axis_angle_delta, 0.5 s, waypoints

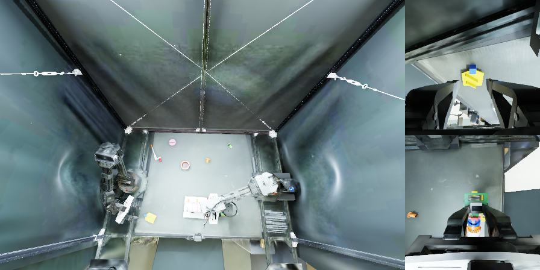R -158 -111 181, -1 -47 -88, -100 4 -1, 27. L -188 385 67, -17 -47 -87, 94 -35 0, 38. Camera -196 16 1252, 43 -2 -90, 1 -100 3

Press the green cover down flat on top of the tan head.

right position: 0.5 0.1 -1.7; rotation: 0.53 -0.05 -0.84 0.7; gripper: 1.6
left position: 0.0 0.0 0.1; rotation: 0.04 0.16 0.99 0.3; gripper: 3.9
